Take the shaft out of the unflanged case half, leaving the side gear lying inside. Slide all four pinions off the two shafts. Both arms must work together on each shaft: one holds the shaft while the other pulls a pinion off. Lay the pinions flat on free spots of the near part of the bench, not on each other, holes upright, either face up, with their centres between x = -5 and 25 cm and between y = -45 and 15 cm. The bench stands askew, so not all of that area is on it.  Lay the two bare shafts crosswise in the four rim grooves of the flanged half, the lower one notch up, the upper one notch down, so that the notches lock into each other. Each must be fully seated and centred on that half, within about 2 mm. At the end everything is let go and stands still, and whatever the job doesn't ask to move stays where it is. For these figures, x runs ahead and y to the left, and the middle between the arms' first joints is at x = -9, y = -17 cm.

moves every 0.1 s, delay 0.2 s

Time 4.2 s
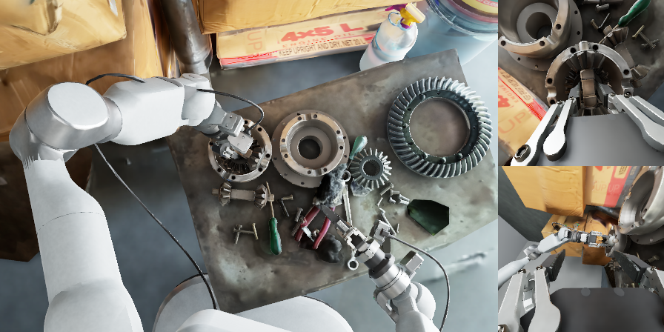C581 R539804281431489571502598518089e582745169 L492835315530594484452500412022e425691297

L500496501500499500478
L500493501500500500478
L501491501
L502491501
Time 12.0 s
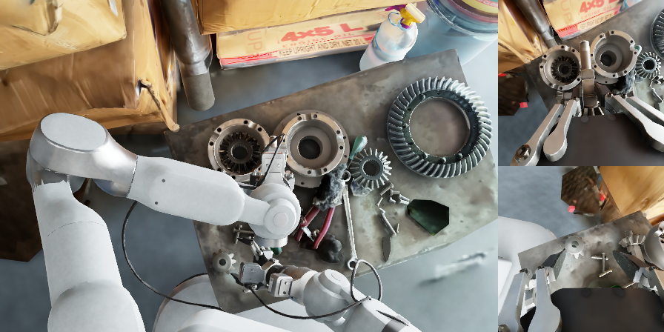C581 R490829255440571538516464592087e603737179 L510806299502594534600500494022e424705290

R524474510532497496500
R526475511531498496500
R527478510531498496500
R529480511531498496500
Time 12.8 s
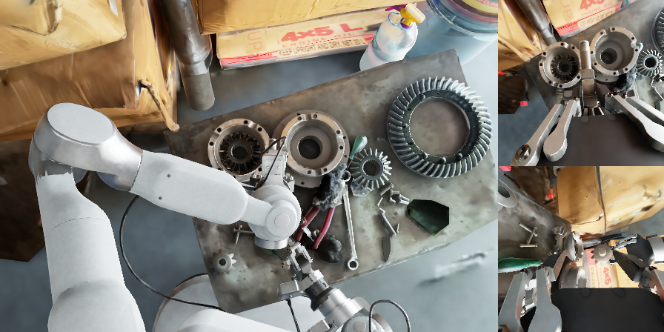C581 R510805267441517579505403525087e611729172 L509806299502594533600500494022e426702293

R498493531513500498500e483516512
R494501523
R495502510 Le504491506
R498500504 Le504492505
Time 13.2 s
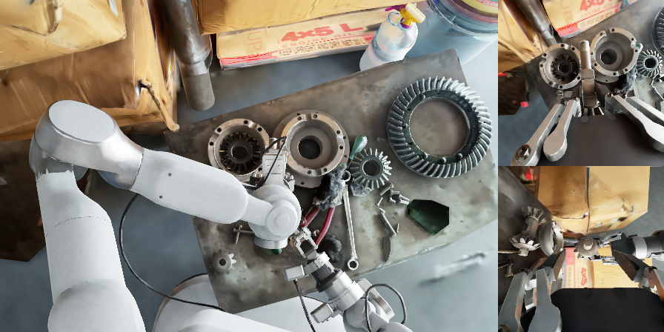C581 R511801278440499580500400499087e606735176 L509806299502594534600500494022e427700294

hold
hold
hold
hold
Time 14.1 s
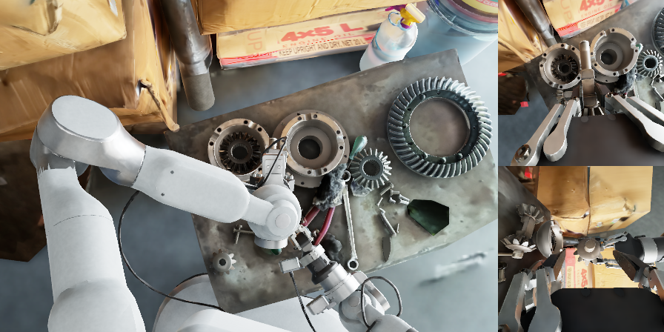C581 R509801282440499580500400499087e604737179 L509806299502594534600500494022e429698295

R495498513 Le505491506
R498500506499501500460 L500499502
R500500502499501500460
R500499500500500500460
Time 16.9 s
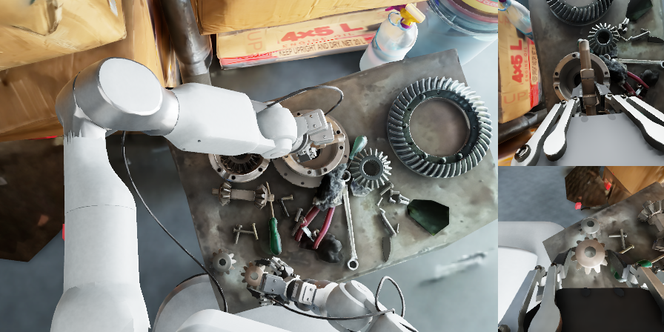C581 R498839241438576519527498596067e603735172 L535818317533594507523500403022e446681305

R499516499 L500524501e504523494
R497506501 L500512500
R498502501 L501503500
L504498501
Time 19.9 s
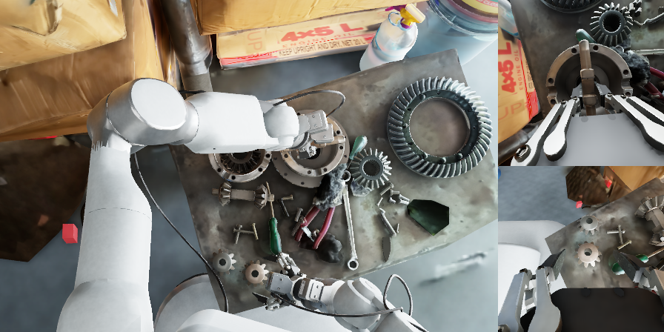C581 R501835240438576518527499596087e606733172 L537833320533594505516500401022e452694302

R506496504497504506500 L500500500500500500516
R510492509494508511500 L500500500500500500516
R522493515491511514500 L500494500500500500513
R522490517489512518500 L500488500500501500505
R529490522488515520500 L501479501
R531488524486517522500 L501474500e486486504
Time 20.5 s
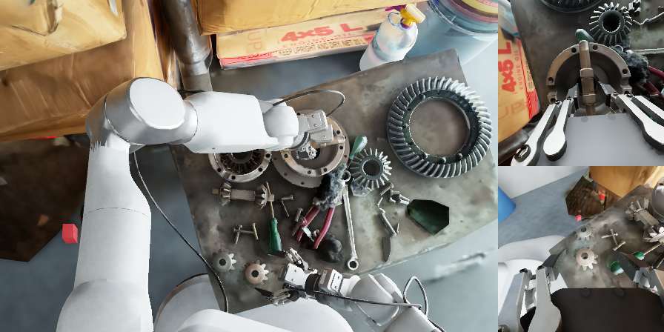C581 R505829245424562518538520590087e607732171 L537831320533594505515500401036e450692302

R533490524485517523500 L490469490504501499500e473481503
R530489524486517523500 L479467480507502499500
R530489525486518523500 L464480462509505501500
R530488524485518524500 L455492454511506501500
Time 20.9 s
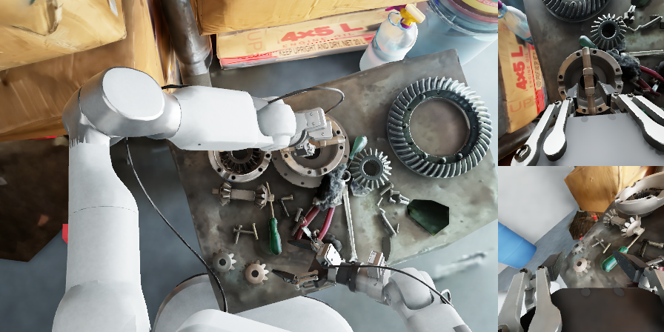C581 R517821255411536528544553572087e605733171 L532820318533594511515507401037e441686303

R529489523484517524500 L450499446511506501500
R529489523485517524500 L449500447511506501500
R528487524485518524500 L450500446511506501500e461510482
R528488523485517524500 L449501448511505501500e462514479
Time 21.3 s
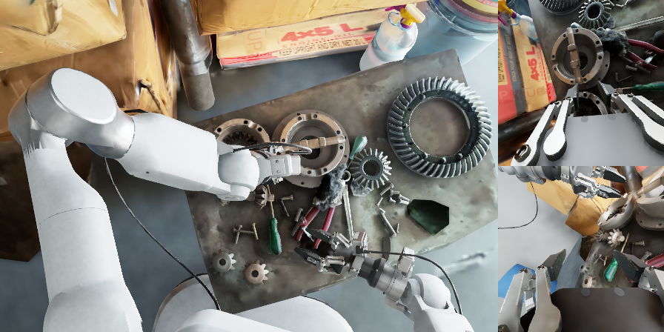C581 R528813265412509546533582547087e599738172 L512817304533590528506528404037e426684299

R523489518487515521500 L457515454511504501500
R520491517488513518500 L465528462511505502500
R515492513491510515500 L480531477508504502500
R513493511493509513500 L492528489504502501500
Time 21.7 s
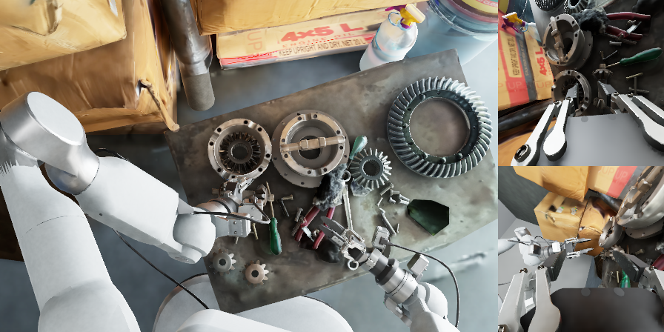C581 R539807274424493565512597523087e593741171 L495821289535583543499547412037e416691293

R507497505496505507500 L500514499
L500505500
L502501500
L502500499
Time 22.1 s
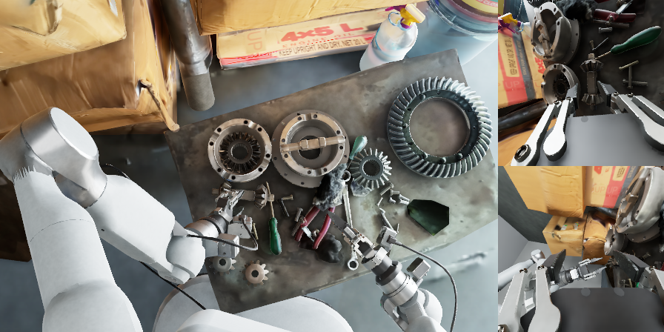C581 R542805277431489571502598517087e591741169 L493828286535582546497550413037e418698291

L502500499
hold
hold
hold
hold
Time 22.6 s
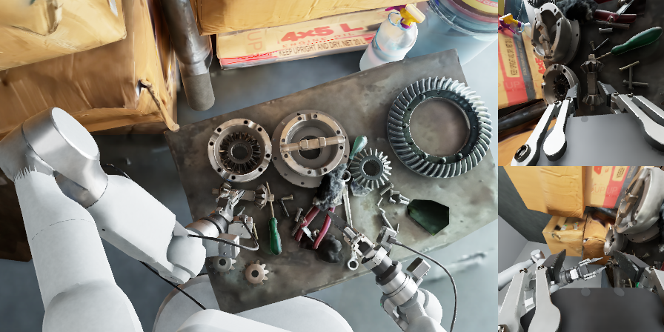C581 R542805277431489571502599517087e591741169 L493828286535582546498550413037e419698291

L500507502500502500500
L500514504500504500500
L498523507500505501500
L498527508500505501500
L498526509
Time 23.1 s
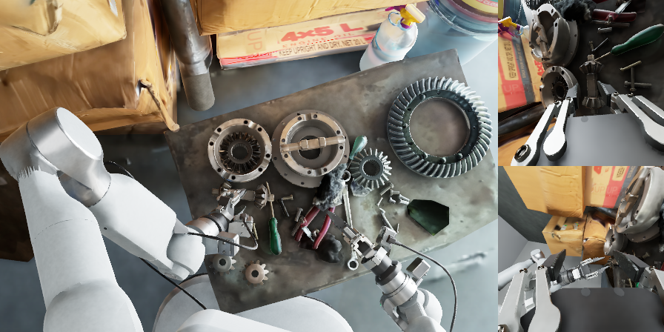C581 R542805277430489571502599517087e591741169 L494832287538581544494550413037e421700291

L497524509
L498520507e502514493
L499517506e501512493
L498510504
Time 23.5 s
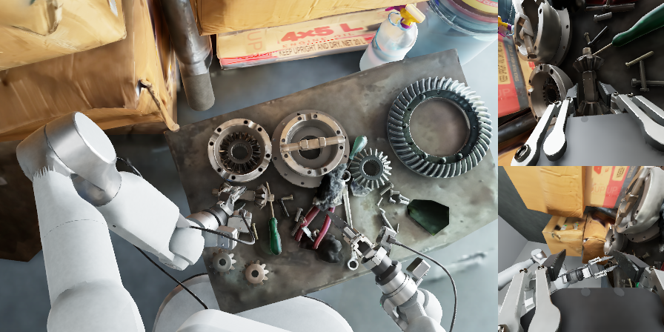C581 R542805277430489571502599517087e591741169 L494842290539582543491550414037e424704291

L499504502
L500500500500500500462
L500500499500500500462
L500500499500500500475
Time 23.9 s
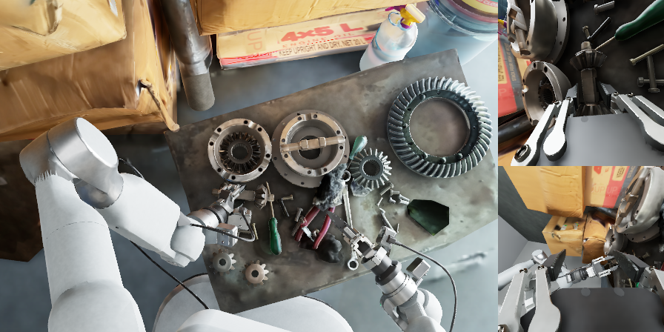C581 R542805277430489571502599517087e591741169 L494844291538582543491550414025e424706289

L500500500500500500476
L500495497500500500476
Re505498502 L499490494500500500476
Re505498502 L499480490
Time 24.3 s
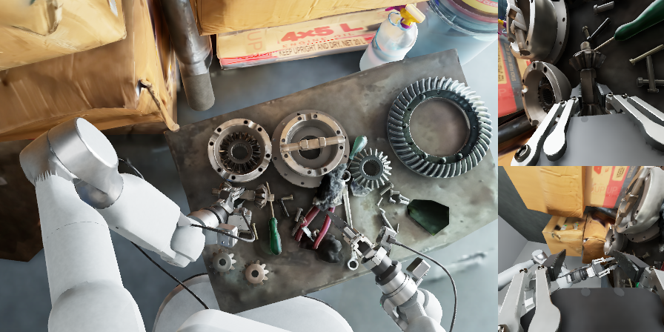C581 R542805277430489571502599517087e591741169 L494844291538582543491550414025e423705289

L501471490
R495499505 L507454487498500499490
R490498510 L510442484495500499490
R480494520 L524440504485500499490e477445510
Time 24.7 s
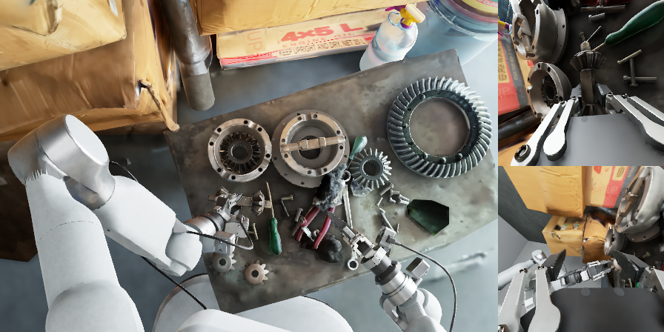C581 R542806277430490571502599517087e591741170 L491837286537583542490548413025e420701290

R473493527 L535445524476500500490e486435513
R470491529 L543444549479499499490
R471492527 L544447555481499499490
R479493520 L530464541486500500490
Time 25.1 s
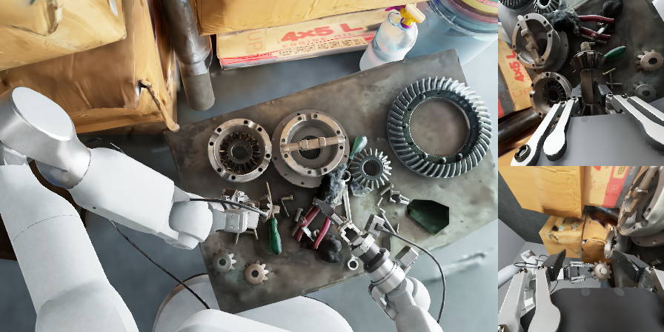C581 R533805287431490571503599516087e588744173 L500815287534593512490516402025e415680295

R485494513 L521475532492500499490
R492497506 L510488516496499499490
R495498502 L507494507
R498499500 L505496503
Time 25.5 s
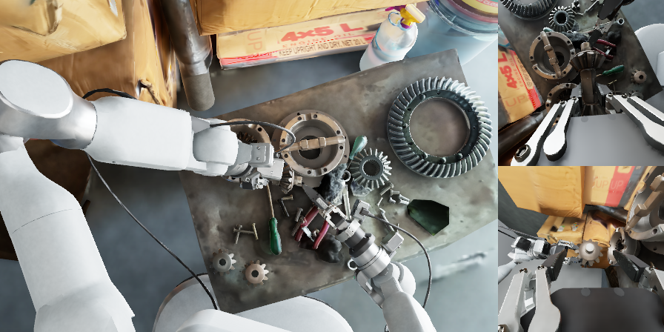C581 R527803292431490571503599517087e585746176 L508806297533594496490500401025e418669299

R498499500 L505496502
R498499500 L505496502
R498499500 L505496502
L505496502
L503497502
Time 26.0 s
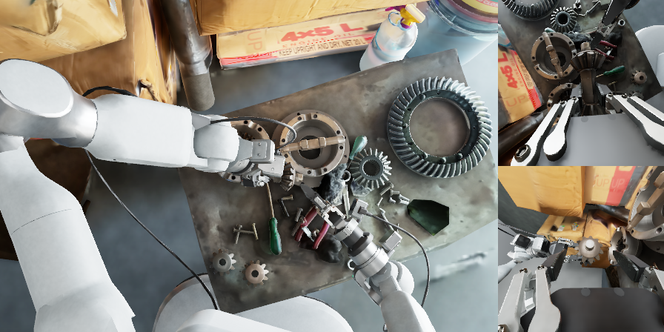C581 R526803293430490571502599517087e584746177 L508805297533594496490500400025e419668299

L502498501
hold
hold
R496499503
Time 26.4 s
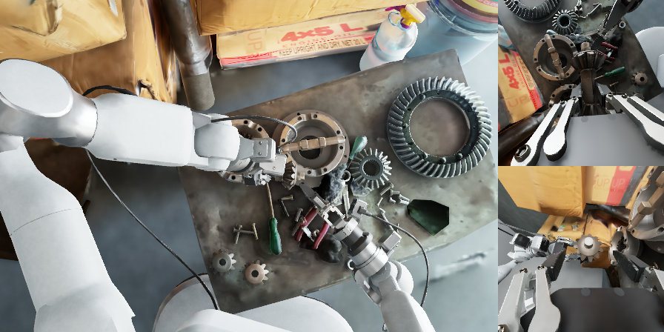C581 R526803293430489571502599517087e584746177 L509804298534594497490500400025e419668299

R492499507
R486497512
R482497515
R485498512
R489499508 Le505496503
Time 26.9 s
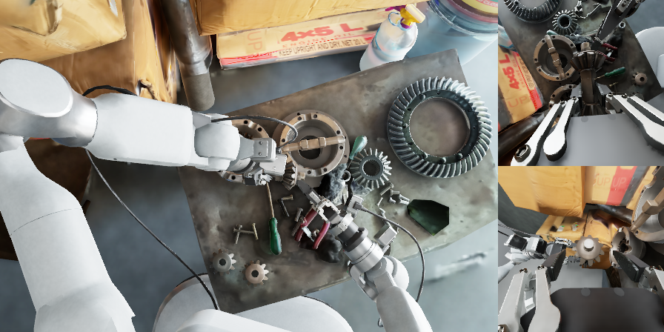C581 R523802296431489571502599517087e583747179 L509804298534594497490500400025e419668299

R494501504500500499460 Le506495503
R497501501500500499460 L498501500
R498501499500500500460 L498502500
R499501499500500500460
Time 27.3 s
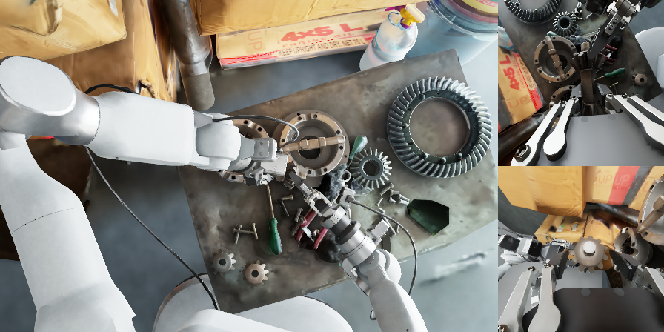C581 R519802299431489571503598517067e581747181 L510804298534594497490500400025e420667299

R507501499499500500460
R515501498499500500460
R522500498
R525500498
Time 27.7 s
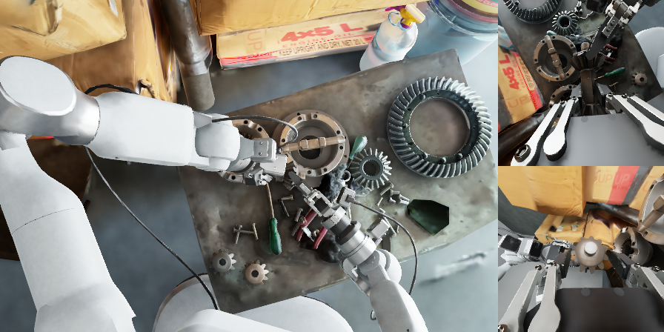C581 R521802299430490571503599517067e582747181 L509804298534594496490500400025e420667299

R525500498
R525499499
R522503492503497495490 Le504496502
R520507485506494490490 Le504496502
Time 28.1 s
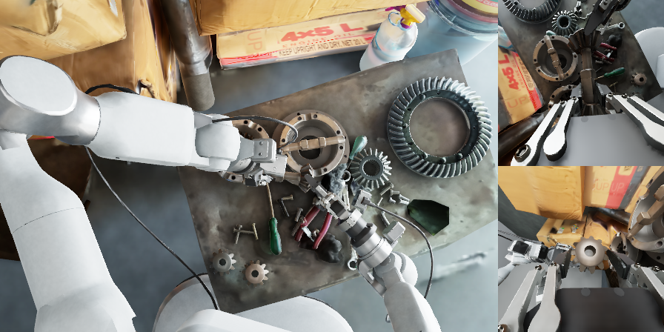C581 R531802297430490571503599516067e587745180 L509804298534594496490500401025e420667300

R508514474510489482490 L498500500500496501490
R494518466513485476490 L498501499500491501490
R488518463513484475490 L500500496499490500490
R487516464514484475490 L501500494499490499490
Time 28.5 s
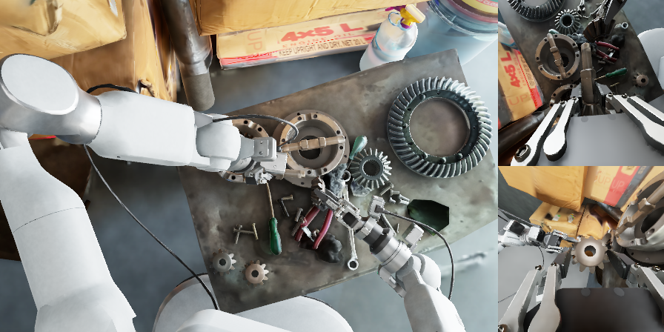C581 R534809286419502559525592531067e595742181 L509804299533594500497501400025e420667299

R485514464514483475490 L501500496500485500490
R485515462513483475490 L500500496499481500490
R484513463514483476490 L501500494499480499490
R483513462514483477490 L500500495499479499490
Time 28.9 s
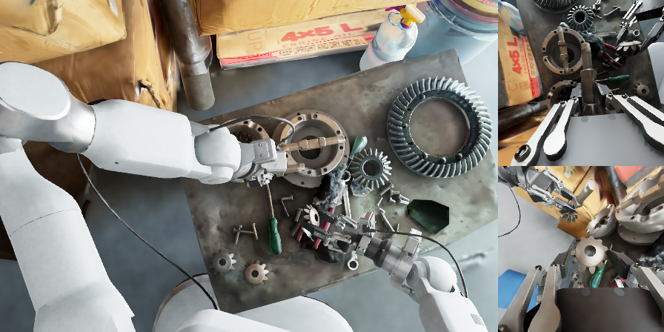C581 R530819271413528541548568555067e605735177 L509804299533594507519501402025e417671297

R482513462514483477490 L501500494499478499490
R482513461514483476490 L502499494499478499490
R481512462514483476490 L503499494499479499490
R480512461513483477490 L502500494499479500490
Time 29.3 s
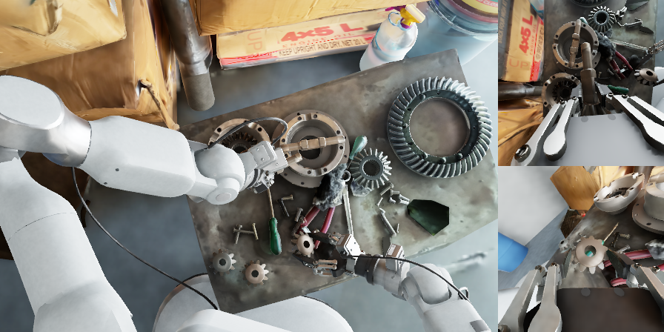C581 R526829255421554528552534578067e612729172 L509804300529594518550501414025e414678295

R481518463512484478490e499497488 L502500495499479500490
R482525465512485479490e492504489 L504500494499479499490
R485527479506492489490 L504500494500479499490
R488525491 L503500494499479499490
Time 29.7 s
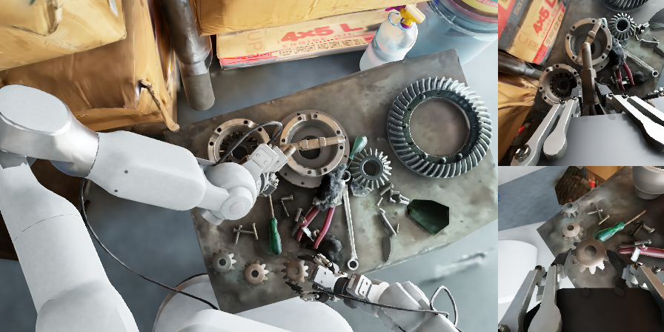C581 R522838242437574524540504592067e614726169 L508804300522594525573501432025e415684294

R499523501 L503500493499479499490e507525495
R503517502 L503500496500479500490e508527494
R499507502 L504501494499480499490
R499502501 L503501495499481499490
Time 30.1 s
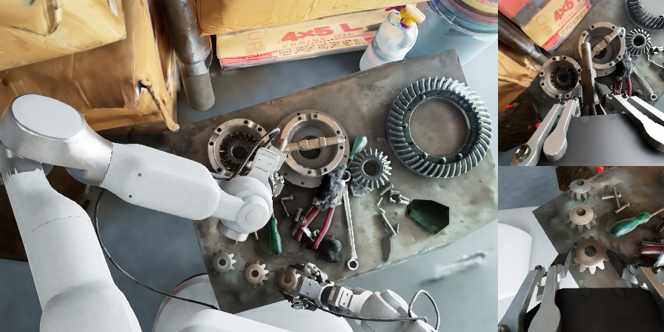C581 R519847238440577523536500593067e610730169 L508804300513594532591501459025e418693293

R501502499500500500522 L501501497499485500490
R501502499500500500522 L502501497499489500490
R503492498500500499518 L502500498500491500490
R504480498500500500506 L501500497500491500490
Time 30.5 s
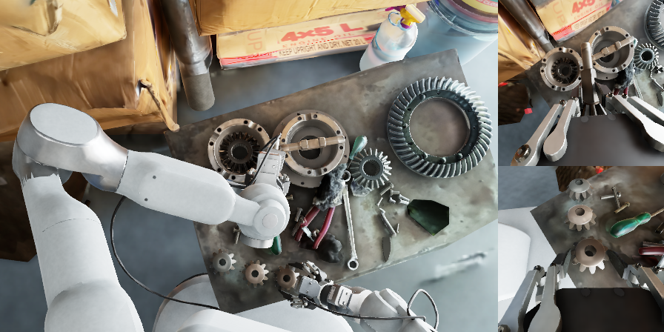C581 R519848238440576523536500593082e610729169 L508804299505594533599500486025e422700292

R505463504509498499500 L501501496500495500490
R506452511517497497500 L501501497e507494506
R499456517524496496500 L501501498e507490508
R493465523531495495500
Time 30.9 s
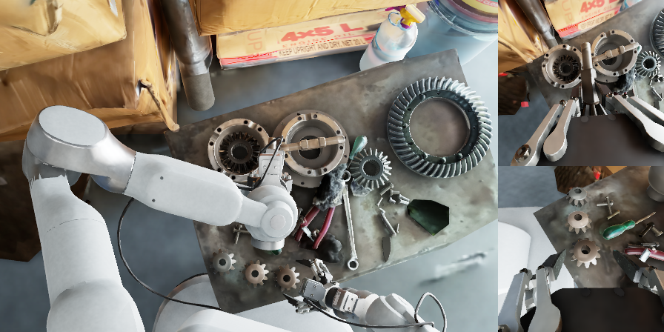C581 R522839239442576529534491594087e614725166 L508804299502594534600500494025e424702292

R492471521532495494500
R494474518531495494500 L500500498
R494474520531495494500e491504490
R496478521531495493500e488509493 Le506490507
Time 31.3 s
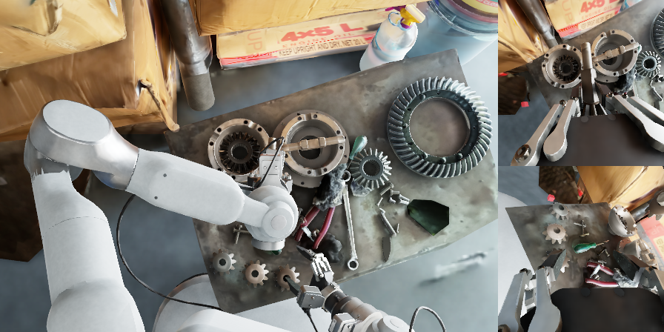C581 R520822252445557561523441577087e616721161 L508804299502594534600500494025e426699294

R497478523531496493500 Le507489508
R499479523531496493500 L501499501
R497479524531495493500
R498480526531495492500
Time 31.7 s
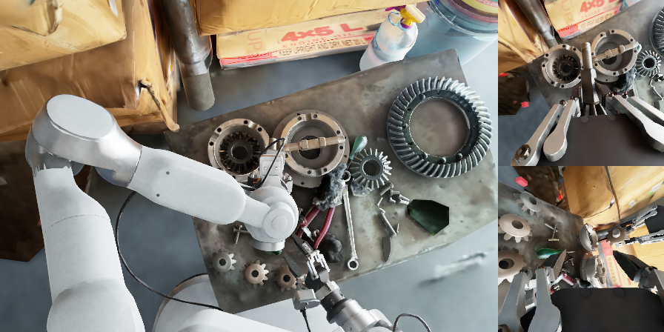C581 R518810261444528578511409541087e611725161 L508804298502594534600500493025e427698295

R492484533526496493500
R486489538521497495500 Le507489507
R485493532512499498500 Le507489507
R489502522503500499500 L500499502
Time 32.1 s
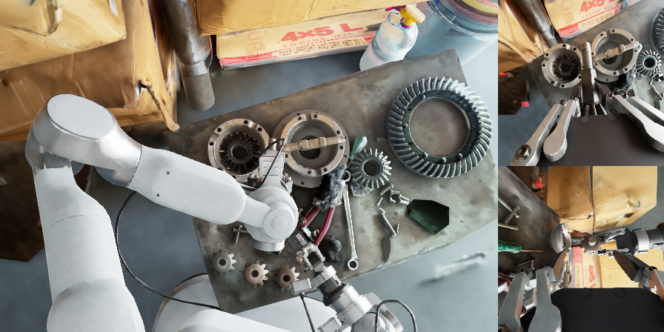C581 R513801274440501580501400502087e605732167 L508805298502594534600500494025e427697295

R494503509
R498501503
hold
hold
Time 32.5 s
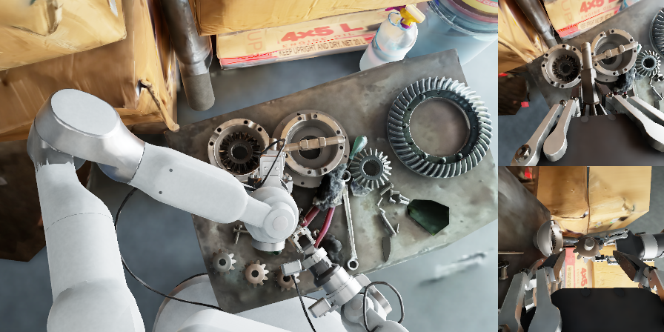C581 R511801279440499580501400499087e601737172 L508804298502594534600500493025e429695297

hold
hold
hold
hold
